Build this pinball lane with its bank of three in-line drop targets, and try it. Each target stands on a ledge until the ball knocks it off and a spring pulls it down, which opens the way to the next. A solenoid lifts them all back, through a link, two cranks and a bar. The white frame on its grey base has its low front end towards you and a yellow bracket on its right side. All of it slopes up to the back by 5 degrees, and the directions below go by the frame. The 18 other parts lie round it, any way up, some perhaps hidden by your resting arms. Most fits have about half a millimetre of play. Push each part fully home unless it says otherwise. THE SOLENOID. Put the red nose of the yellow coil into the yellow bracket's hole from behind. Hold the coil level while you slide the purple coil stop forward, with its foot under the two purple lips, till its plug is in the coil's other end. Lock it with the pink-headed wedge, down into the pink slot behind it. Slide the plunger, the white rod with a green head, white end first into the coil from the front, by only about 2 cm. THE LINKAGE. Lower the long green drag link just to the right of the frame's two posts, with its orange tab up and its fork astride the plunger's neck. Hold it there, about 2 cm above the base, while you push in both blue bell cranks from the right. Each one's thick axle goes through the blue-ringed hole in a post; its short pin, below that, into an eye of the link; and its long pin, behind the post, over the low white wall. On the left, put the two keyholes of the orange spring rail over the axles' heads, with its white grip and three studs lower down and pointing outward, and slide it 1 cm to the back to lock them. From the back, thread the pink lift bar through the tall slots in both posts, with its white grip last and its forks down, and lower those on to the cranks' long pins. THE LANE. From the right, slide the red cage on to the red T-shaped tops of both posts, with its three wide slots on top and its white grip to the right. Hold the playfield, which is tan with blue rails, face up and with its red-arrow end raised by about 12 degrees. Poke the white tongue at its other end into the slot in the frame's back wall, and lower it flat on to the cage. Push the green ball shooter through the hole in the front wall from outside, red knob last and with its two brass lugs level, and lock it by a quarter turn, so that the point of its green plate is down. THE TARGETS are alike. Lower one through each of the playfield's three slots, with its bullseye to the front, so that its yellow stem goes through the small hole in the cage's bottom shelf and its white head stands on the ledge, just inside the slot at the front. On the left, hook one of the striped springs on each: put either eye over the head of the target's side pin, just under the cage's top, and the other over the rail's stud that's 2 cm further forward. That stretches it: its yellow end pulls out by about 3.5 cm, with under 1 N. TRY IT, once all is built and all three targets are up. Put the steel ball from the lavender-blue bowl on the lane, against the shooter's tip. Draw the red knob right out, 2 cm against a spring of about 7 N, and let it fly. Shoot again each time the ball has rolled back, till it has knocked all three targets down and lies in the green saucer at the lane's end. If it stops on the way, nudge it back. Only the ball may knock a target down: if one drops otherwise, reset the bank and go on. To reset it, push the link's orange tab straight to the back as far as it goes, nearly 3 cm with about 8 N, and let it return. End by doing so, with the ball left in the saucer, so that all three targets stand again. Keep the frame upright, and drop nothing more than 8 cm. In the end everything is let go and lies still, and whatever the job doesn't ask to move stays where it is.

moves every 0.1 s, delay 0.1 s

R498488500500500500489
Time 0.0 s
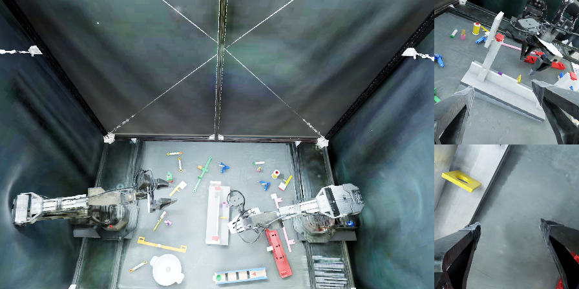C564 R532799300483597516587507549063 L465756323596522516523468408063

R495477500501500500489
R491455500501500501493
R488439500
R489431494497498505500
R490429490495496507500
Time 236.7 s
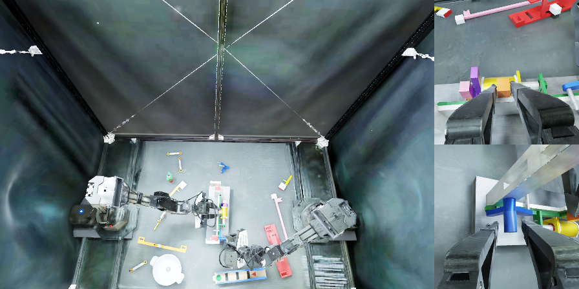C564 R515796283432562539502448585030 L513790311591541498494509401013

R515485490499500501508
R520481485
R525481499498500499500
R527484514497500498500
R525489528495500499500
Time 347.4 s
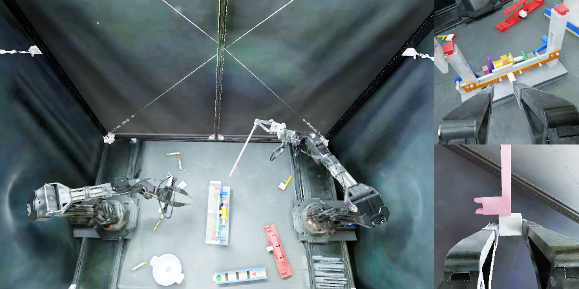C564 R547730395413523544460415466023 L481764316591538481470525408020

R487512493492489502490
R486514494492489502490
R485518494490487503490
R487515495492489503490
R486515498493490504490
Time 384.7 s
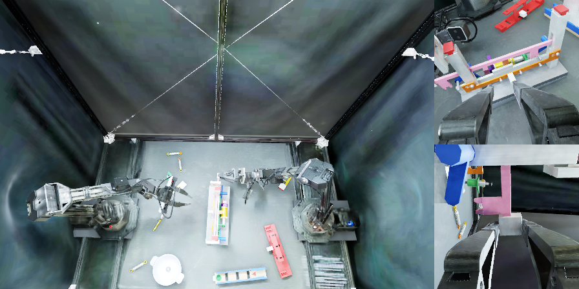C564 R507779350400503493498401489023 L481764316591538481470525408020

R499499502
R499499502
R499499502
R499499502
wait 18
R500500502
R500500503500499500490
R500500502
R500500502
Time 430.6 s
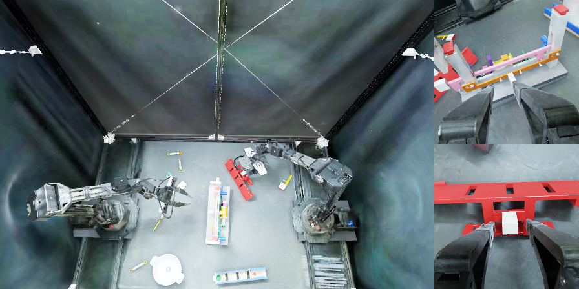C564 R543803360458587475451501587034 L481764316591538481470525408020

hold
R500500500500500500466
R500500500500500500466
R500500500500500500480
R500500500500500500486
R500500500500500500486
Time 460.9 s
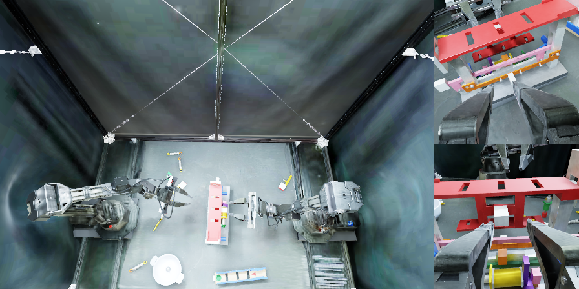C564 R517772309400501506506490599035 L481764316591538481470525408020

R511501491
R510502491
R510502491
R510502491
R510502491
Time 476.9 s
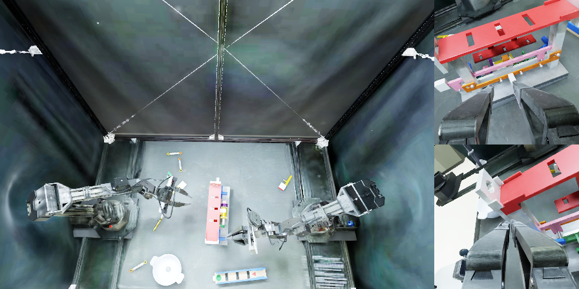C564 R515768277404526488501544590000 L481764316591538481470525408020

R502513478518486494500
R500512478518486495500
R500512477518486495500
R501511478517486495500
R501511479516485496500
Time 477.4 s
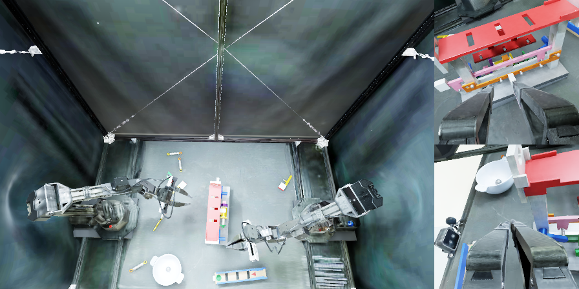C564 R516774270410538479485518597000 L481764316591538481470525408020

R502511480516485496500
R502510481517485497500
R503510479517484497500
R503510480516484497500
R504510481516484497500
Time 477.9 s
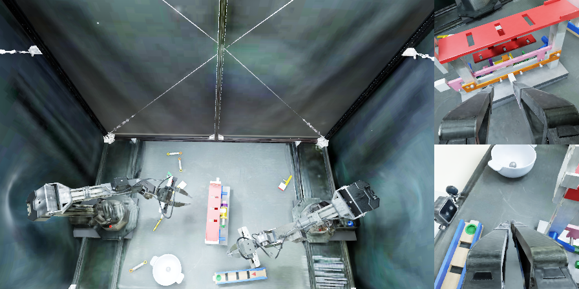C564 R516779263418549472464494593000 L481764316591538481470525408020

R504509482516484498500
R505509482515484497500
R505508482515484498500
R505509483515483498500
R505508483515483498500
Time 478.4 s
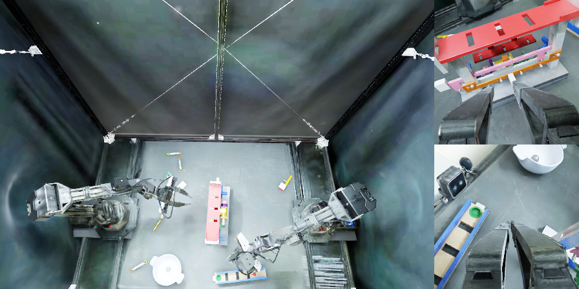C564 R518783257426559467443473578000 L481764316591538481470525408020

R506508484515483498500
R506508485515483498500
R507508486515483499500
R507508486514482499500
R507507486514482499500
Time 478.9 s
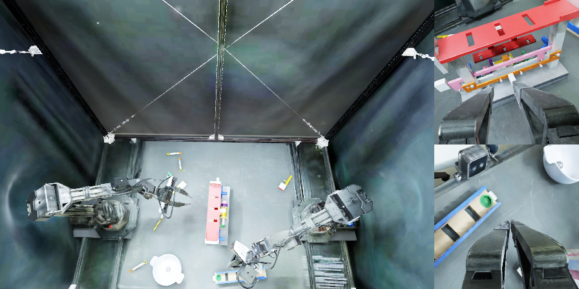C564 R519787253436569465426458553000 L481764316591538481470525408020

R507506486512483498500
R508507487512482498500
R508506488512482498500
R508506488512483498500
R509505488512482499500
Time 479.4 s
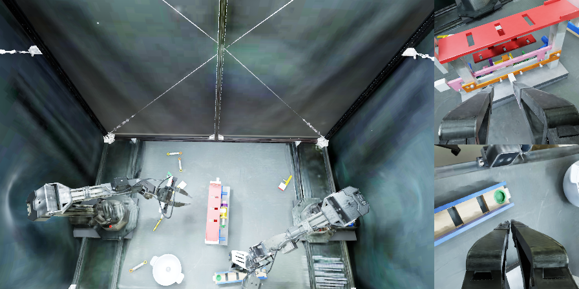C564 R521791250447577465415451521000 L481764316591538481470525408020

R509505489512481499500
R509505490512481499500
R509505490512481498500
R509505490512481498500
R510505491511481498500
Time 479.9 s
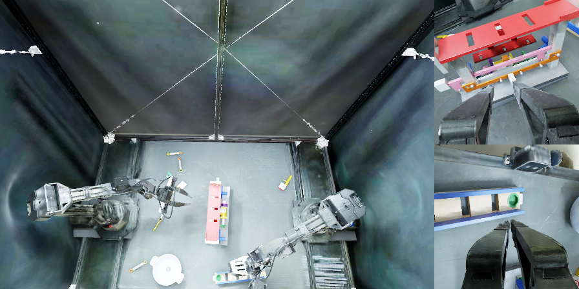C564 R524794247459585468414452483000 L481764316591538481470525408020

R510504492511481498500
R510504492511481498500
R510504493511480498500
R510503493510480498500
R510502493510480498500
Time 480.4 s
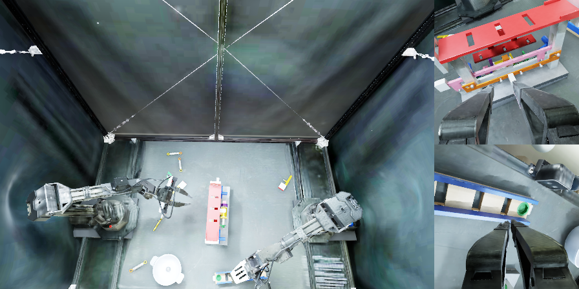C564 R527796246469591474423459451000 L481764316591538481470525408020

R510503494510480498500
R510502495509480498500
R511502495509480497500
R510501495509480497500
R511501496509480497500
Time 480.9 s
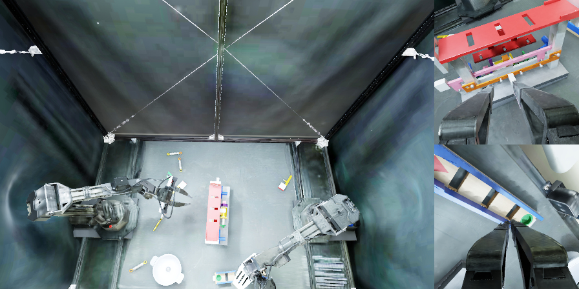C564 R529797246477595479439469427000 L481764316591538481470525408020

R511500496509479497500
R511500496509479496500
R510500497509480496500
R511500498509480496500
R511499498508479495500
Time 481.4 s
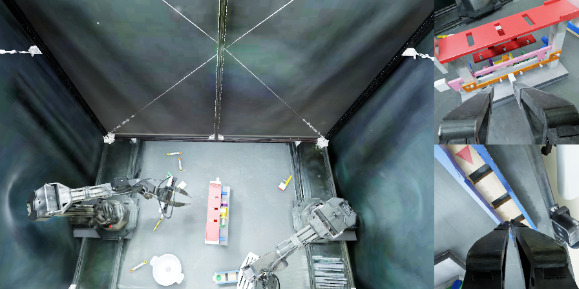C564 R531798246487599489466485407000 L481764316591538481470525408020

R511499498508479495500
R511498499508480495500
R511499499508480495500
R511498499506482495500
R510497499505484495500
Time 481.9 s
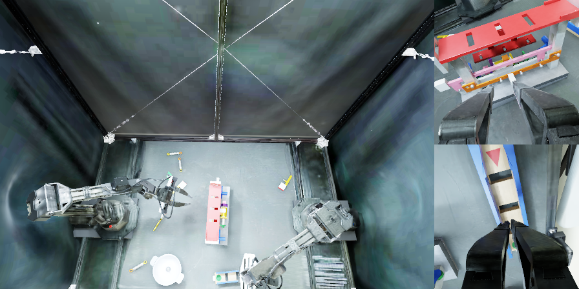C564 R533798247495600498492497400000 L481764316591538481470525408020

R508497499504488496500
R507498498503491497500
R507498497503492498500
R507498498503492498500
R507498498502494498500
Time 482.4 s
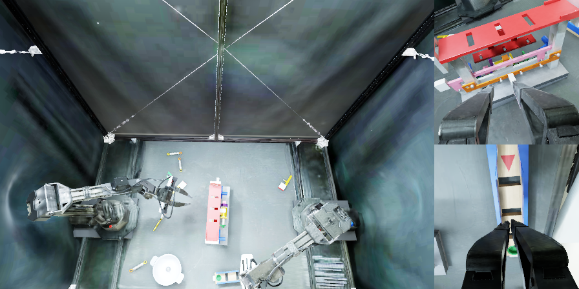C564 R535798247499600503506503400000 L481764316591538481470525408020

R506498497501497499500
R505498497
R505498497
R505498497
R505498497
R505498497
R505498497
R504498498
R503498499
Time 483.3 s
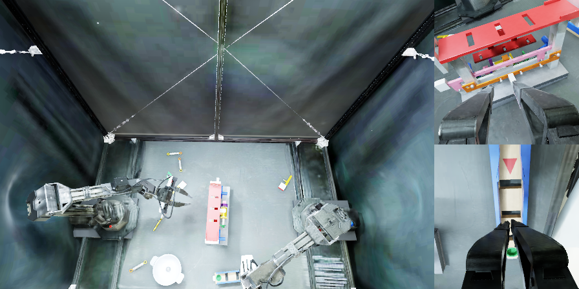C564 R535798247499600505510505401000 L481764316591538481470525408020

R502499500
R502499500
hold
R501498500
R501498500
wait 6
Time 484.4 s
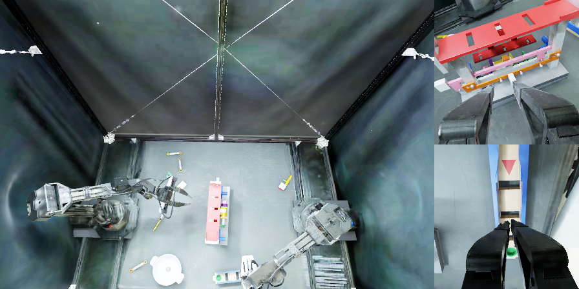C564 R536797247499600505510505401000 L481764316591538481470525408020

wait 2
R501507501498499499540
R501512501497499500540
R501514501498500500540
R500513502498501500532
R499510503499501499519
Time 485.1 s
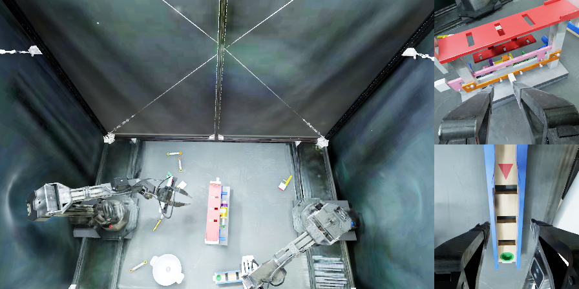C564 R537800246499600502512502401049 L481764316591538481470525408020

R500510503500501499508
R499511504
R500513504
R500514504500501499500
R500515504
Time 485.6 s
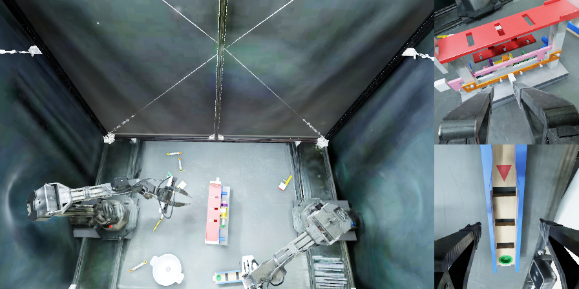C564 R537802245498600500512500401062 L481764316591538481470525408020

R499512504
R499510505
R499508505
R500508505
R500508505
R500507505
R499507504
R499507504
R499507504
R499506504
R499506504
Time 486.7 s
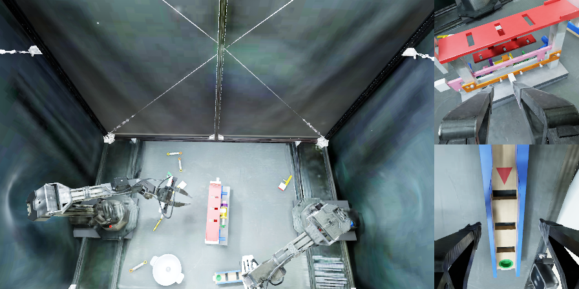C564 R537804246498600500512500401062 L481764316591538481470525408020

R499505504
R500503502
hold
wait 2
R500504501
R500507501
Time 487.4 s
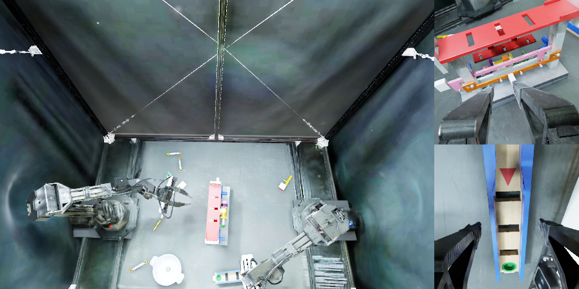C564 R537805247499600500511500401062 L481764316591538481470525408020

R500508500
R500508500
R500507501
R500507501
R501507501
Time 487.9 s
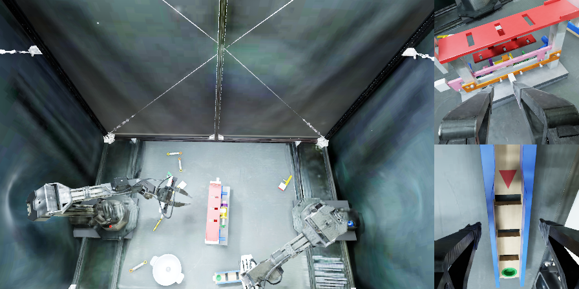C564 R536808246499600500511500401062 L481764316591538481470525408020

R500506501
R501504500
R501503501
hold
hold
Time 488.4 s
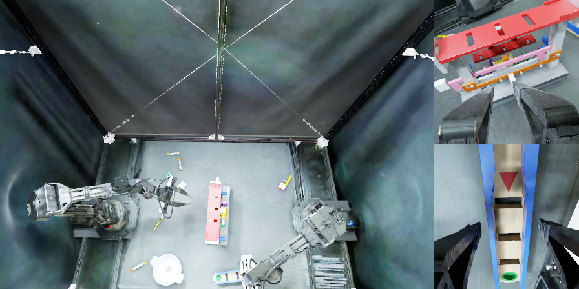C564 R537810246499600500511500401062 L481764316591538481470525408020

R500501500500500500460
R500501500500500500460
R500501501500500499460
R500500501500500500460
R501500500500500500460
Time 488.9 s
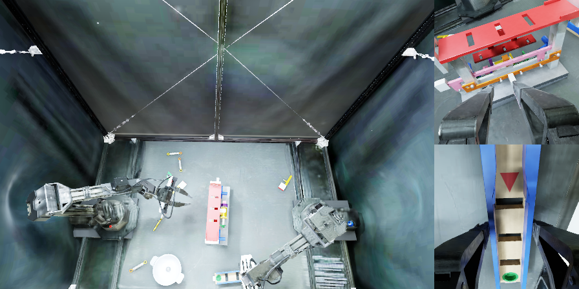C564 R536810246499600500511500401044 L481764316591538481470525408020

R500500500500500500460
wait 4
R500493500
R500487500
R500476501
R498465500499501501490
R497456503498505502490
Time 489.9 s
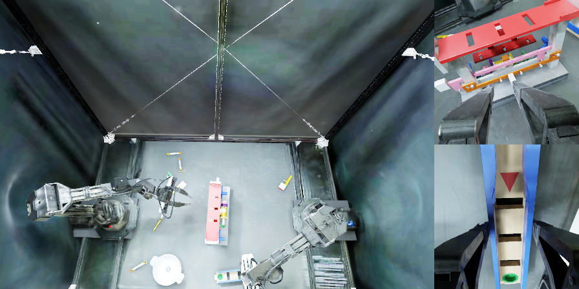C564 R539807248502600502511502401044 L481764316591538481470525408020

R499454506498509502490
R503451514497515502490
R506448519497519502490
R511447524498522502490
R517450526498522501490
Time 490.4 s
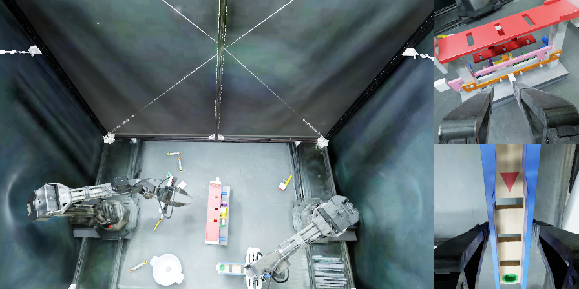C564 R541790254502600500493500400044 L481764316591538481470525408020

R520453526498522500490
R520455526498522499490
R516460525498522499490
R512463523498522499490
R506467520499523499490
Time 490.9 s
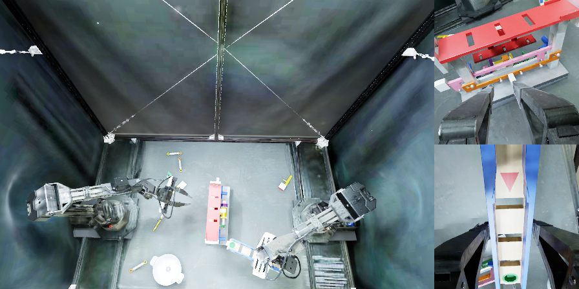C564 R549772266503600497460499408044 L481764316591538481470525408020

R500468517499522500490
R490468514498522500490
R484468513498522501490
R477471513498523501490
R472475512498522500490
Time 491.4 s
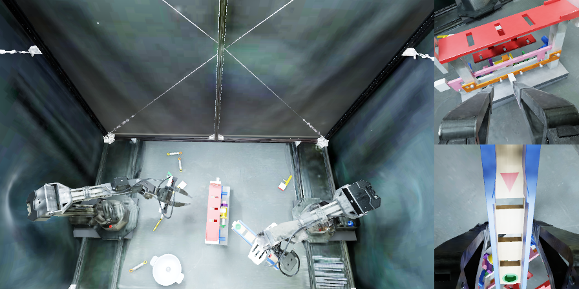C564 R548760274505600495431500427044 L481764316591538481470525408020

R467479513498522499490
R462481514498522500490
R472487509498515501490
R471490509498513501490
R467491511498515500490
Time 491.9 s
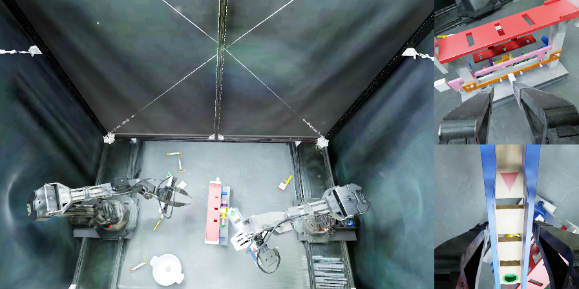C564 R536754280505600492413500450044 L481764316591538481470525408020

R469492510499514500490
R467494515499515501490
R465494515499515501490
R474494511499511501490
R475494514499512501490
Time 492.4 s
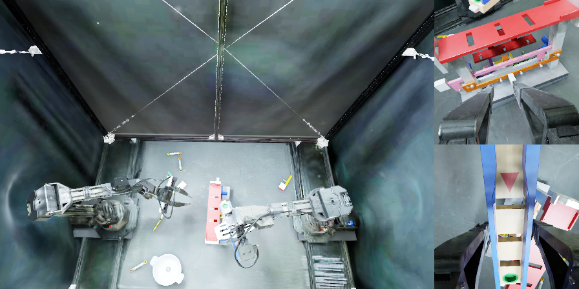C564 R524754285505599491405502470044 L481764316591538481470525408020

R473494514498513502490
R472496517498514502490
R473497519499513502490
R477496516499511501490
R481496513499509501490
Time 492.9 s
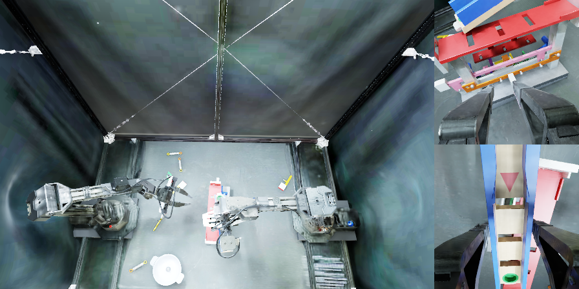C564 R514755292505599489401503487044 L481764316591538481470525408020

R487494508499507502490
R489494506499506503490
R489494506499505503490
R489493507499505503490
R492493505499504502490
